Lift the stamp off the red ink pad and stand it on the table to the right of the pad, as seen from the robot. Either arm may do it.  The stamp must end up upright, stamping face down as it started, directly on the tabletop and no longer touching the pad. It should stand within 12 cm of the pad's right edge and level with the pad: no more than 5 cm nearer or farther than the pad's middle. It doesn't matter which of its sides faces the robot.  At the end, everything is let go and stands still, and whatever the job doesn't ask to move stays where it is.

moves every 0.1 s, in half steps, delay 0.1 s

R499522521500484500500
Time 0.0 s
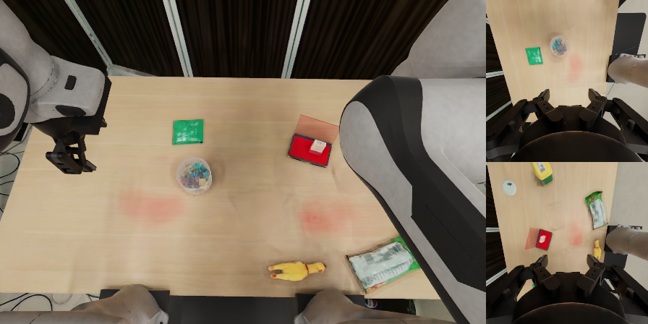C569 R559622302502600499499499400085e557536184 L432620307498600498497498400085e432535189

R501544540500468500500
R501540533500480500500
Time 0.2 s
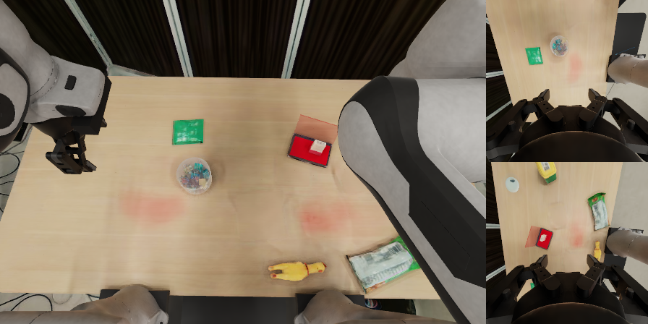C569 R559624304502600500508499400085e557535186 L432620307498600498497498400085e432535189

R503536533499486502500
R501532536500478500500
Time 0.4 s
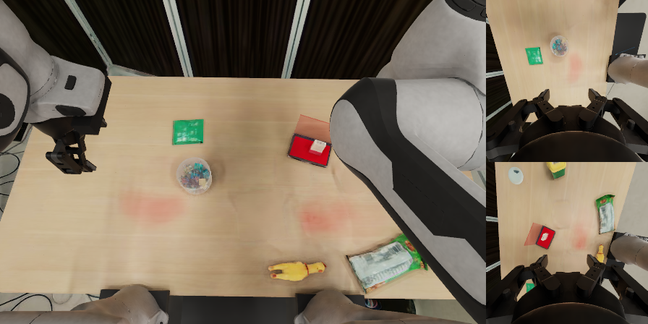C569 R559629308501600500516499401085e559532194 L432620307498600498497498400085e432535189

R501550548500476500500
R501560552500476500500
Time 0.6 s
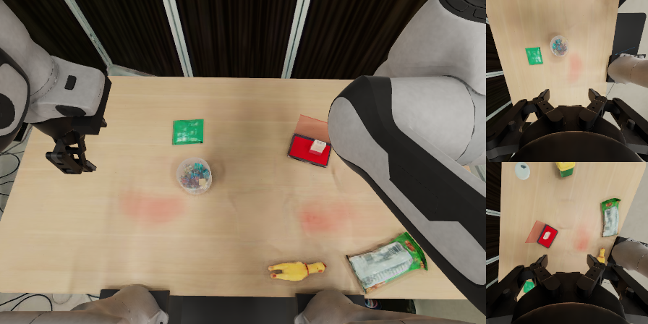C569 R559635313502600499525499403085e559530200 L432620307498600498497498400085e432535189

R500550549500474500500
R501544545500476500500
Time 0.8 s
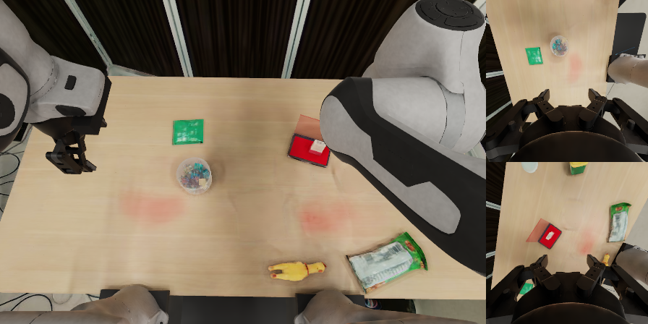C569 R559640317501600500534499406085e560529208 L432620307498600498497498400085e432535189

R502550546500476500500
R502554546500476500500
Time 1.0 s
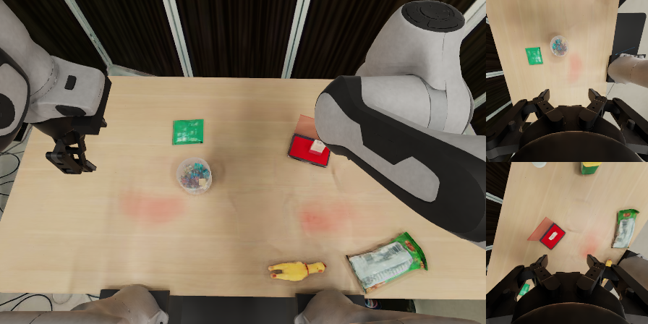C569 R559644321501600500540499409085e560528214 L432620307498600498497498400085e432535189

R502554543499478502500
R499556544499474502500
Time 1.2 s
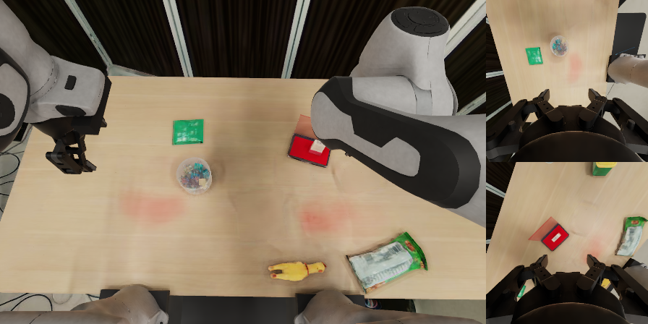C569 R559649325501600500548499412085e559528222 L432620307498600498497498400085e432535189

R500556542501470503500
R500540531502478501500
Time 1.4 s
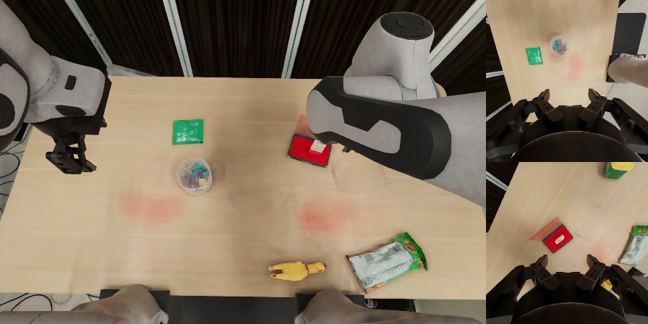C569 R559657330501600500560499420085e559528232 L432620307498600498497498400085e432535189

R500536523500478500500
R498532518500472500500
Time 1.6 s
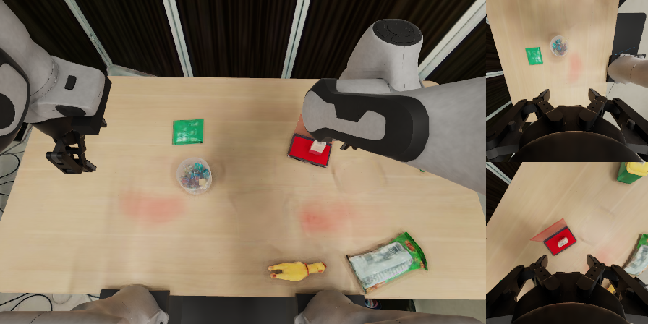C569 R559660332501600500564500423085e558529236 L432620307498600498497498400085e432535189

R499534516500478500500
R501532514499480502500
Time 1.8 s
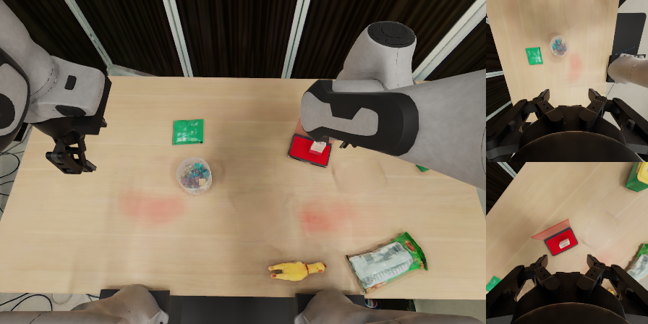C569 R559663333501600500571499430085e558530239 L432620307498600498497498400085e432535189

R498520511499476502500
R499518509501478503500
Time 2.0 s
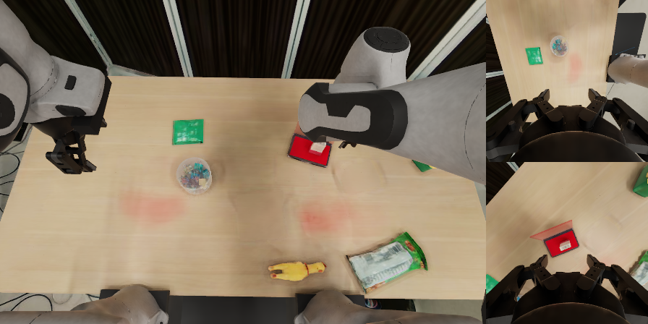C569 R559666335501600500577499436085e558531242 L432620307498600498497498400085e432535189

R500516504502488501500
R501514503500488500500
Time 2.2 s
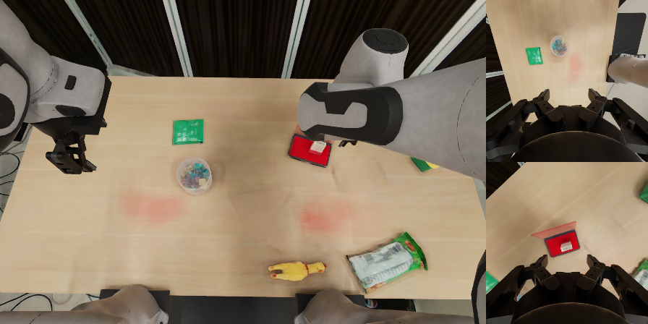C569 R559668335500600500581500441085e557531244 L432620307498600498497498400085e432535189

R501512503500482500500
R500516504500478500500
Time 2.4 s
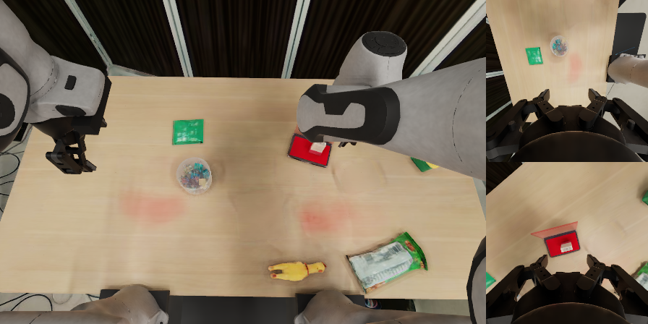C569 R559669335500600500584500445085e557531245 L432620307498600498497498400085e432535189

R500514504500484500500
R499512502499478502500
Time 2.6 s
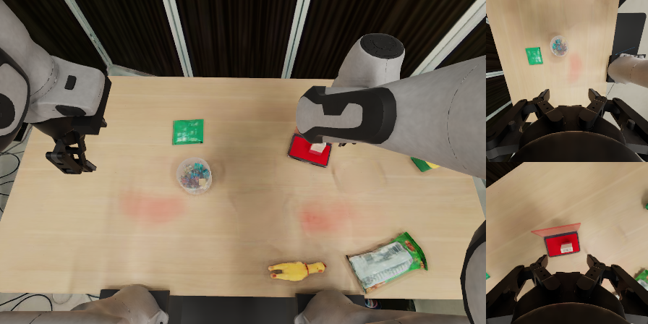C569 R559670335500600500588500452085e557532246 L432620307498600498497498400085e432535189

R501510503499468502500
R501508503499480502500
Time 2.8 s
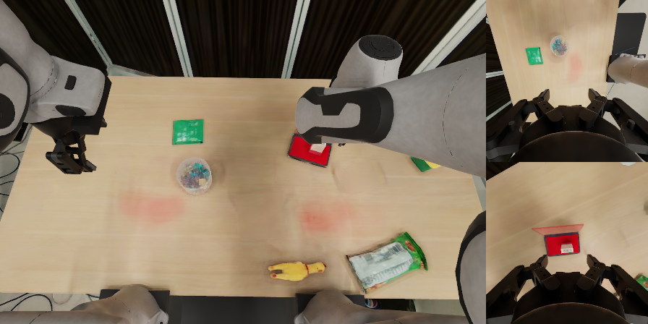C569 R559671335500600500592500461085e557532247 L432620307498600498497498400085e432535189

R501504503
hold
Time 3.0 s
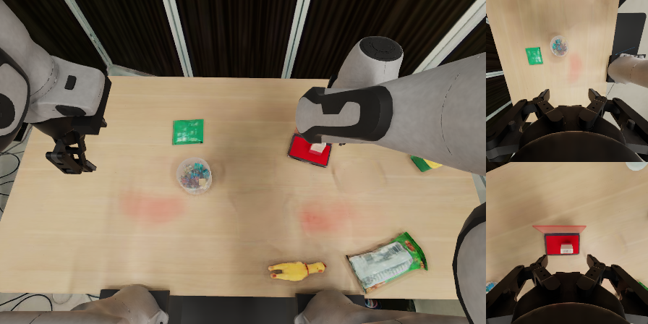C569 R560672336500600500594500466085e557532248 L432620307498600498497498400085e432535189

hold
hold
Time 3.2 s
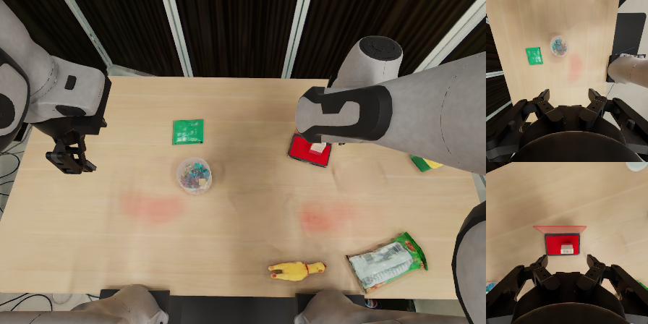C569 R560672336500600500594500466085e557532248 L432620307498600498497498400085e432535189

hold
R497522501502496501479
R496544502502494501479
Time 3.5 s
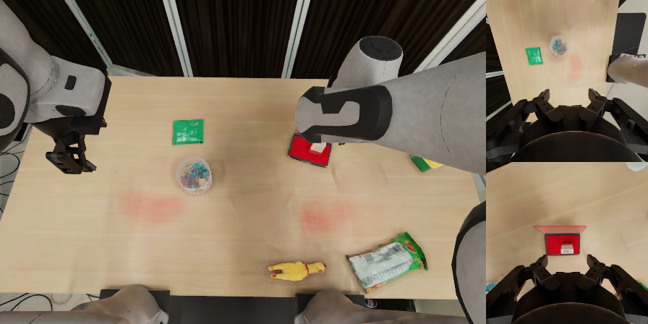C569 R560672336500600500594500466083e557533249 L432620307498600498497498400085e432535189

R499540502500496500483
R501532503500498500491
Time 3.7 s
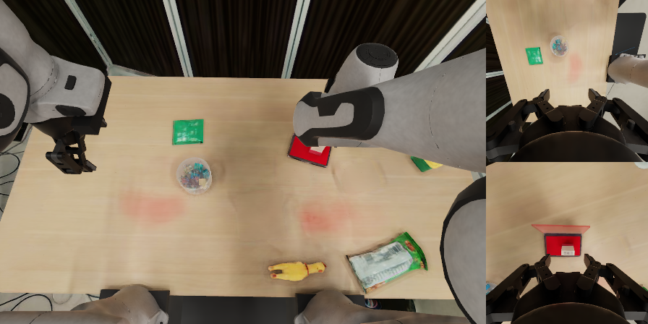C569 R559677335499600500595501468069e557534251 L432620307498600498497498400085e432535189

R500520504
R500530500
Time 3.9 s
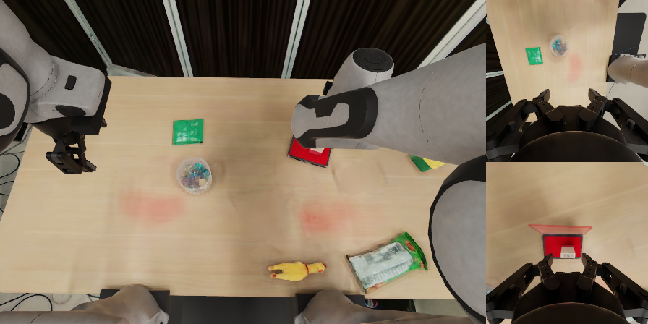C569 R559679336499600500595501469064e557535254 L432620307498600498497498400085e432535189

R500528500
R499516502
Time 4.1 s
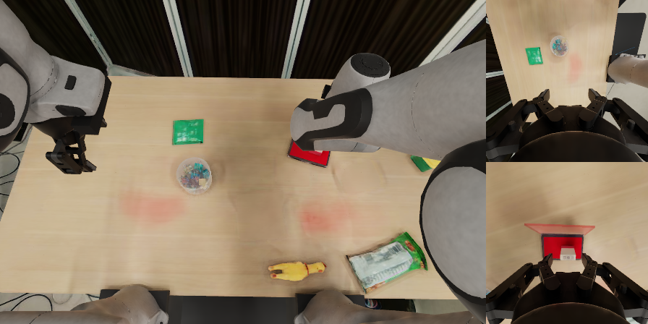C569 R559682336499600500595501469064e556536256 L432620307498600498497498400085e432535189

R499510502
R499516502
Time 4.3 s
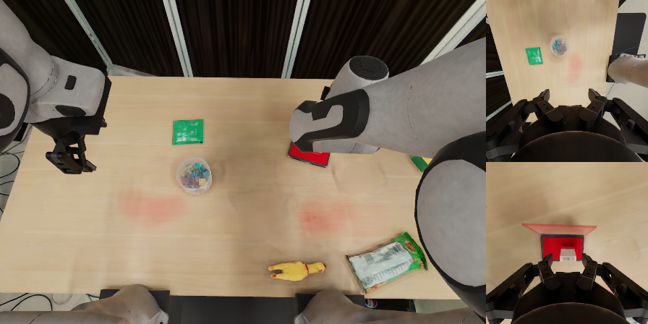C569 R559683336499600500595501469064e556537258 L432620307498600498497498400085e432535189

R501520503
R501512503
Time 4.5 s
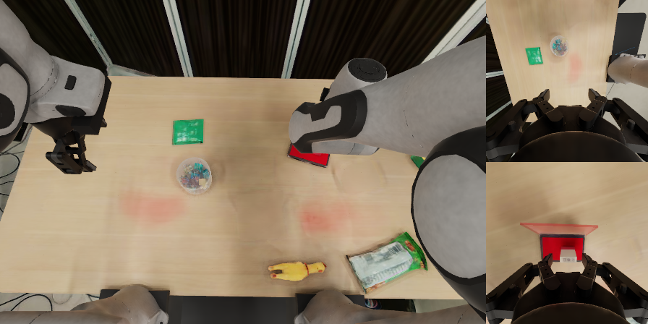C569 R559685336499600500595501469064e556537259 L432620307498600498497498400085e432535189

R501508503
R499508502
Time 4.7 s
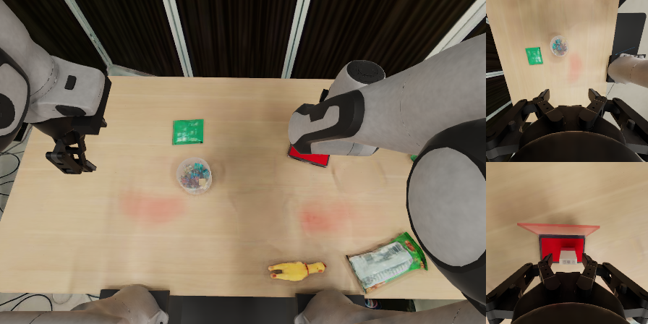C569 R559686336499600500595501469064e556538260 L432620307498600498497498400085e432535189

R499510502500500500460
R501508503500500500460
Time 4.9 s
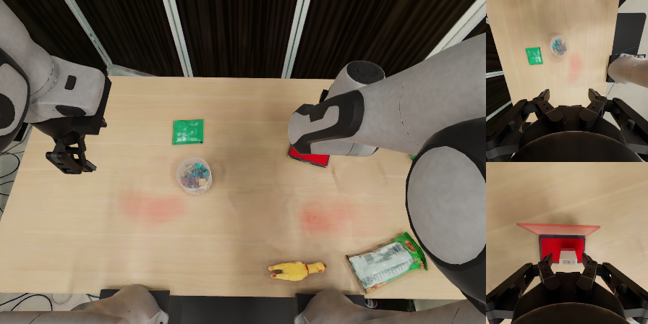C569 R559687336499600500595501469063e556538260 L432620307498600498497498400085e432535189

R501502503500500500460
R501500503500500500460
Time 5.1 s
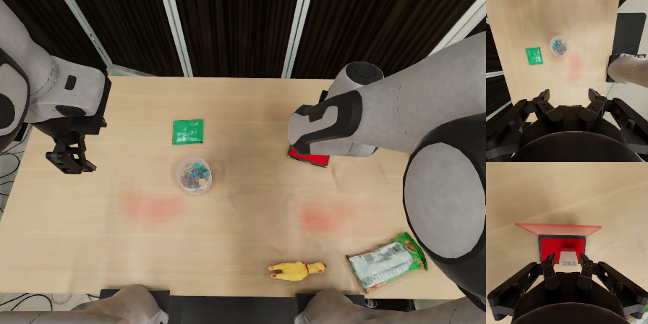C569 R559687336499600500595501469044e556538261 L432620307498600498497498400085e432535189

R500500500500500500460
R500500500500500500465
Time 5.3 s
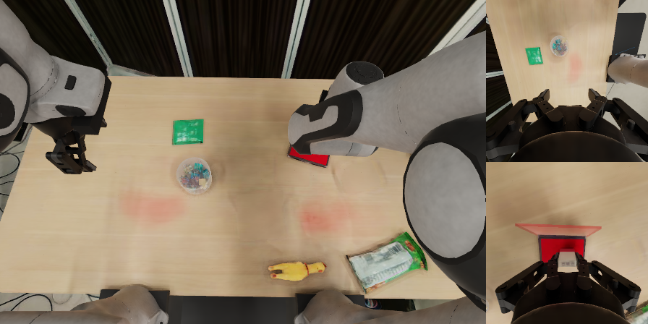C569 R559687336499600500595501469034e556538261 L432620307498600498497498400085e432535189

R500502500500500500467
R500502500500500500467
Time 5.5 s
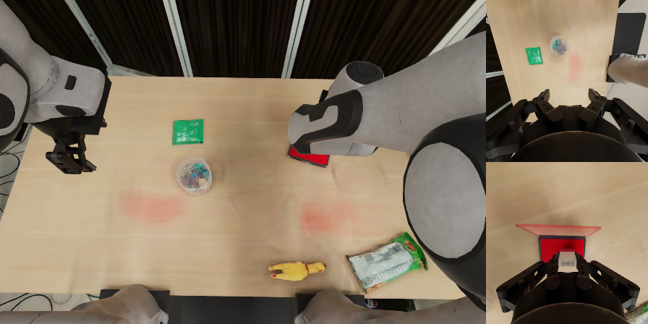C569 R559687336499600500595501469033e556538261 L432620307498600498497498400085e432535189

R500486500500500500467
R500472500
R523460498
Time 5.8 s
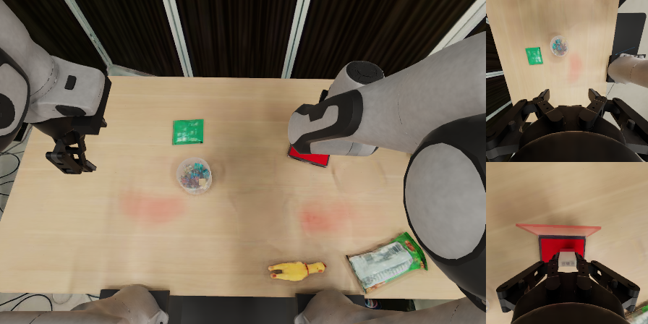C569 R559685336499600500595501469033e556537259 L432620307498600498497498400085e432535189

R545458495
R568482493
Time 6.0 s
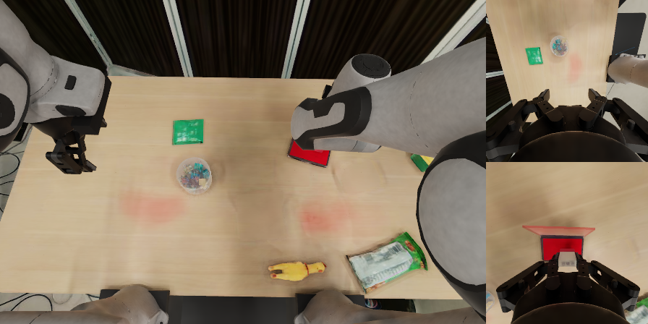C569 R561682336499600500595501469033e557536257 L432620307498600498497498400085e432535189

R570500494
R561514496
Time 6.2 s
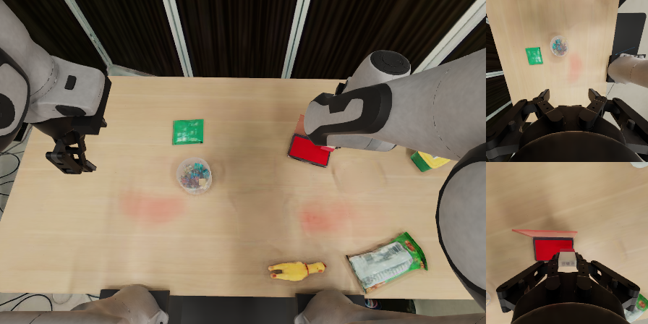C569 R569680335499600500595501468033e559535255 L432620307498600498497498400085e432535189

R552514499
R539510501
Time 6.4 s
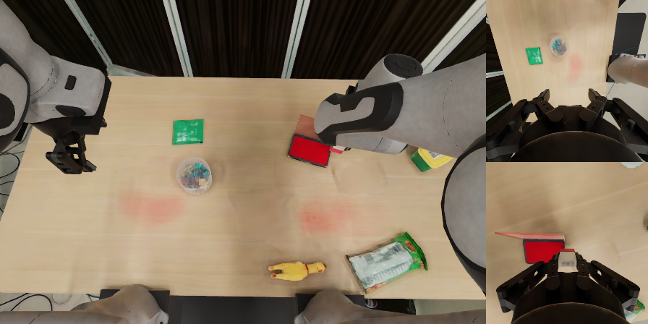C569 R575682335499600500595501469033e561536256 L432620307498600498497498400085e432535189

R520504503
R515504502
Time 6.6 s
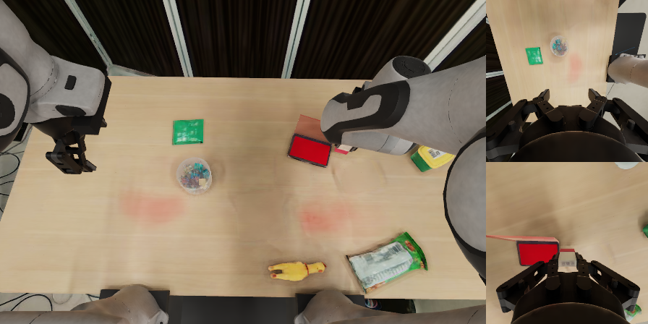C569 R579683335499600500595501469033e562537257 L432620307498600498497498400085e432535189

R518506502
R523508500
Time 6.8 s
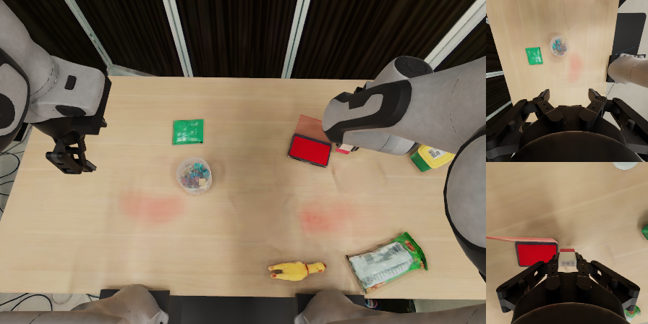C569 R580683335499600500595501469033e563537258 L432620307498600498497498400085e432535189

R521506501
R513502501
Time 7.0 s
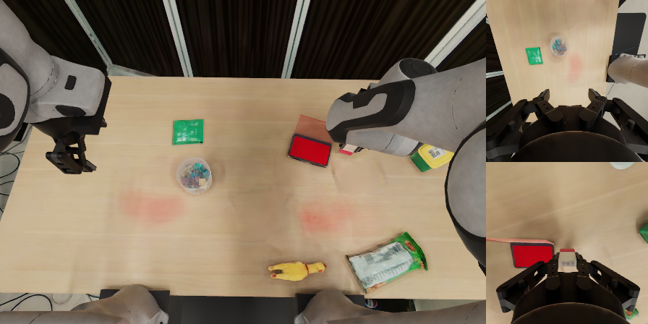C569 R583684334499600500595501469033e563537259 L432620307498600498497498400085e432535189

R509500501
R512502500
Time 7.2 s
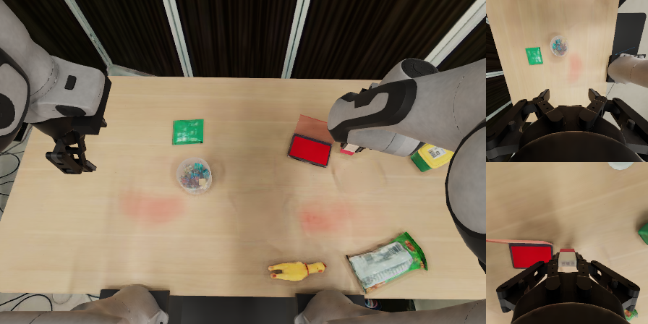C569 R583684334499600500595501469033e563537259 L432620307498600498497498400085e432535189

R513504501
R515506502
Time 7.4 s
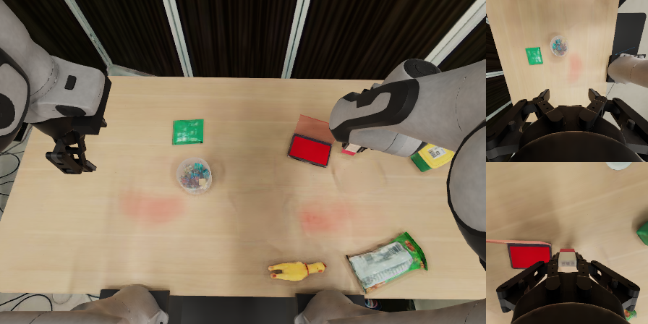C569 R585685334499600500595501469033e564538259 L432620307498600498497498400085e432535189

R511504502
hold
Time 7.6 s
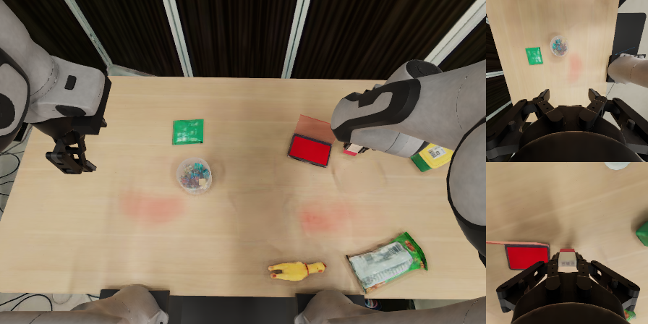C569 R586685334499600500595501469033e564538260 L432620307498600498497498400085e432535189

hold
hold
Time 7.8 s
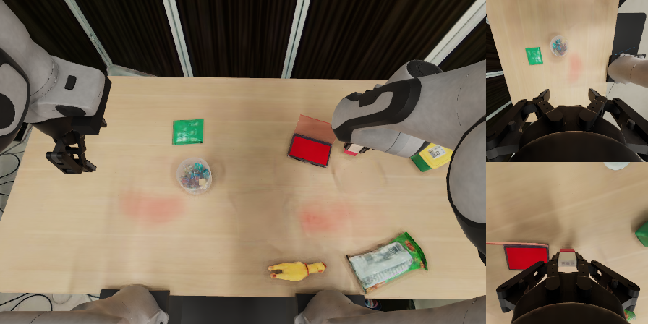C569 R586685334499600500595501469033e564538260 L432620307498600498497498400085e432535189

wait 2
R500508500
R500516500
R500522500
R499520502
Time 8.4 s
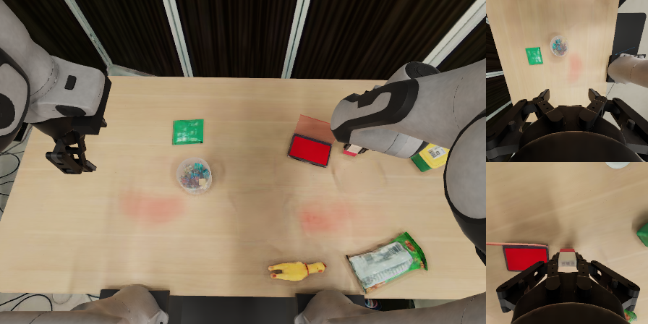C569 R586687334499600500595501469033e564539261 L432620307498600498497498400085e432535189

R501510503
R501506503
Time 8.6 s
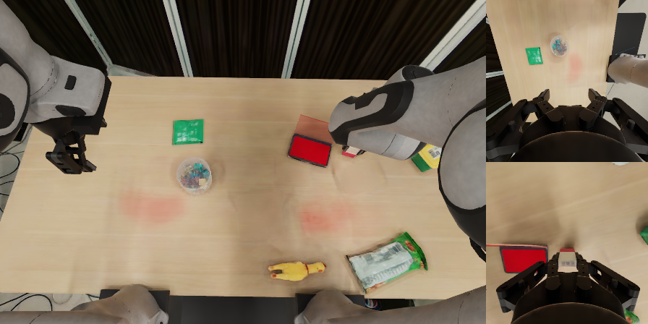C569 R586689334499600500595501469033e564540262 L432620307498600498497498400085e432535189

R502504501
R500504500
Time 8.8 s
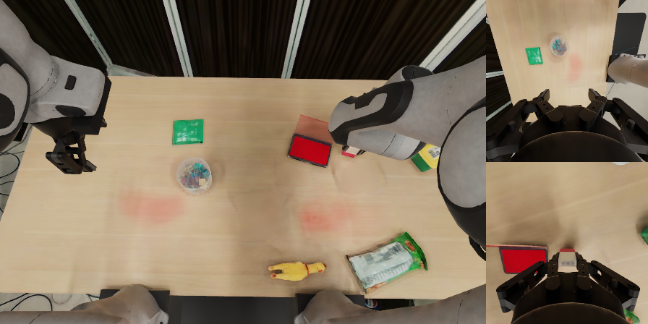C569 R586689334499600500595501469033e564540263 L432620307498600498497498400085e432535189

R500504500500500500532
R500502500500500500532
